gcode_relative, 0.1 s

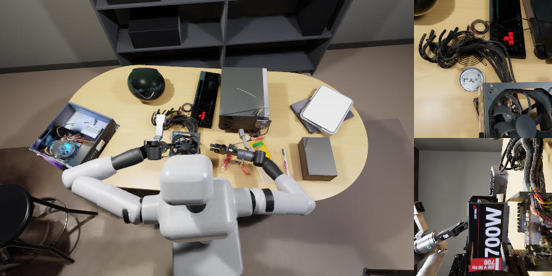R 365 -84 153, 30 95 2, 0 2 -100, 43. L 377 135 198, 46 -16 -87, -16 -98 10, 9. Camera -177 -42 1332, 46 -1 -89, -7 -100 -2

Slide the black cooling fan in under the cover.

T1 G91 G1 X0.3 Y-1.5 Z-0.2 A0.0 B0.0 C0.0 S43.7
T2 G91 G1 X-0.4 Y-1.5 Z-0.1 A0.1 B-0.1 C0.9 S0.0
